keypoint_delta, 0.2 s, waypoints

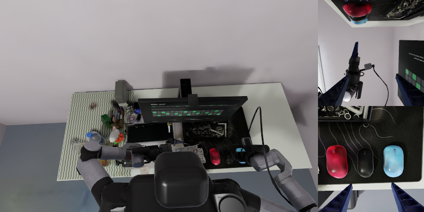R 469 1116 154, -2 96 27, 100 0 5, 66. L 127 1080 186, 96 24 14, -14 -1 99, 81. Camera 1268, -2 92 40, 100 2 0

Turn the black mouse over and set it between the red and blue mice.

done
